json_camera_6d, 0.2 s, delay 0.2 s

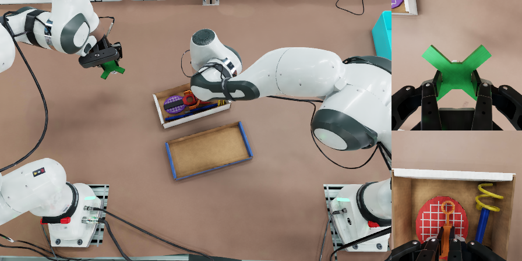R 37 -152 1109, 5 35 93, 32 88 -35, 12. L -326 -249 998, 4 34 94, -94 32 -8, 50. Camera 1036, -4 -33 -94
{"right": {"position": [0.037, -0.152, 1.109], "rotation": [0.945, -0.320, 0.065, 0.322, 0.880, -0.349], "gripper": 0.012}, "left": {"position": [-0.326, -0.249, 0.998], "rotation": [0.330, 0.884, -0.331, -0.943, 0.324, -0.076], "gripper": 0.050}}

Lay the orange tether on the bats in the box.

{"right": {"position": [0.038, -0.162, 1.113], "rotation": [0.951, -0.304, 0.060, 0.307, 0.894, -0.327], "gripper": 0.000}, "left": {"position": [-0.326, -0.249, 0.998], "rotation": [0.330, 0.884, -0.331, -0.943, 0.324, -0.076], "gripper": 0.010}}
